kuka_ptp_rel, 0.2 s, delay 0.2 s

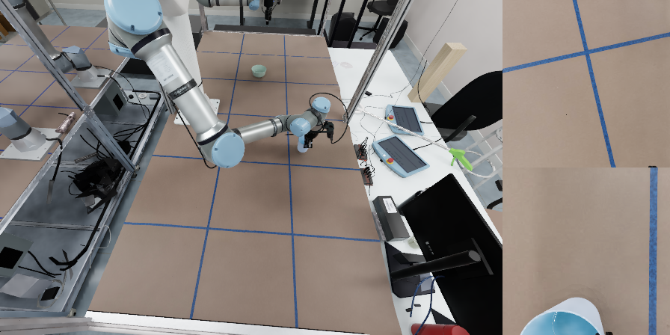R joints 57 -53 69 -71 130 47, 672 -342 97, 1 10 -99, -1 -99 -10, 6. L joints -93 -81 -99 -95 -138 10, 442 828 243, 7 -4 -100, -21 -98 3, 88. Camera 403 -1129 998, -2 57 -82, 100 6 1

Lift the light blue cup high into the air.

R: PTP_REL {A1 -0.49, A2 -0.06, A3 0.28, A4 1.59, A5 -0.86, A6 -0.60}
R: GRIP(0.0)
